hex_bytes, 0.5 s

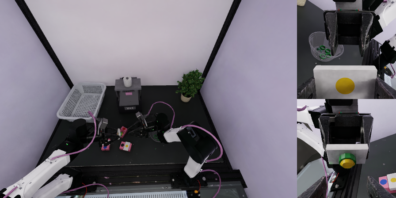R -85 643 318, -96 -4 -27, -26 46 85, 39. L -153 638 300, 96 19 22, 29 -47 -83, 53. Camera 847, 2 76 65, 100 -2 0

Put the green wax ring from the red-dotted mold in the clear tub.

8107E591F8047FE7FF94B8008058078007FA7F08B1
